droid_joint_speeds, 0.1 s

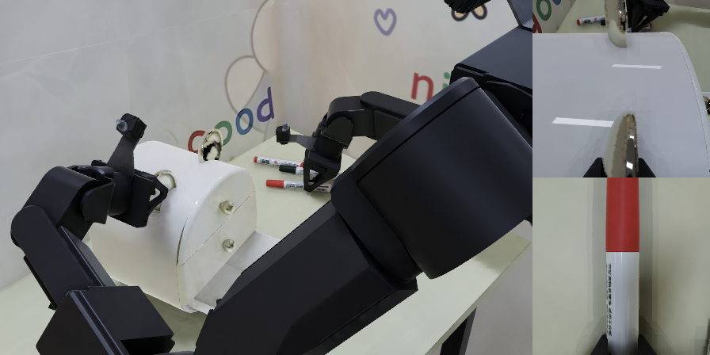R joints -30 18 7 -53 -14 40 61, 521 -270 14, 27 20 -94, 58 -81 0, 14. L joints 34 -28 -19 75 62 -67 -60, 469 142 241, 17 -85 -50, -98 -20 1, 17. Camera -187 604 814, 56 -59 -57, -73 -69 0

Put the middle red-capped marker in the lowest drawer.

[0.16, 0.08, -0.22, -0.60, -0.37, 0.03, 0.34, 1.00, 0.00, 0.00, 0.00, 0.00, 0.00, 0.00, 0.00, 0.94]
